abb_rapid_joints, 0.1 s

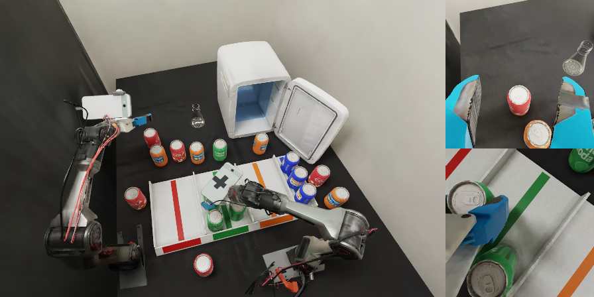R joints 41 81 -56 -7 33 151, 216 21 93, 37 43 -82, 76 -65 0, 72. L joints 74 81 -82 -1 43 138, 477 315 295, 80 1 -60, 1 -100 -1, 74. Camera -131 -11 971, 56 -2 -83, -1 -100 2
T_ROB_R: MoveAbsJ [41.2,81.2,-55.8,-7.1,33.2,151.3], vmax, fine, tool0;
T_ROB_R: g_MoveTo 72.5;
T_ROB_L: MoveAbsJ [74.1,80.7,-81.6,-0.8,43.2,138.0], vmax, fine, tool0;
T_ROB_L: g_MoveTo 73.7;

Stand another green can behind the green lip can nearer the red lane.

T_ROB_R: MoveAbsJ [41.1,82.1,-54.5,-7.9,34.6,151.9], vmax, fine, tool0;
T_ROB_R: g_MoveTo 85.8;
T_ROB_L: MoveAbsJ [76.9,84.1,-84.1,-0.1,40.3,137.1], vmax, fine, tool0;
T_ROB_L: g_MoveTo 73.8;
